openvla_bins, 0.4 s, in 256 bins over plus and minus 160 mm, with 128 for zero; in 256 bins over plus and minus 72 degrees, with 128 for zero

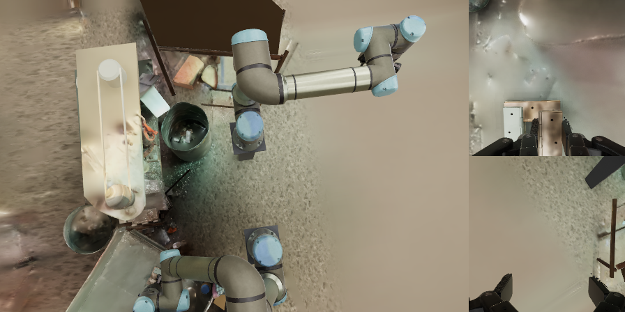R 545 -340 1302, 0 17 99, -88 -46 8, 88. L -343 580 1465, -7 13 99, -38 91 -15, 28. Camera 2060, 0 -16 -99

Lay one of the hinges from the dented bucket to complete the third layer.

128 128 128 128 128 128 255 128 129 134 128 128 128 13
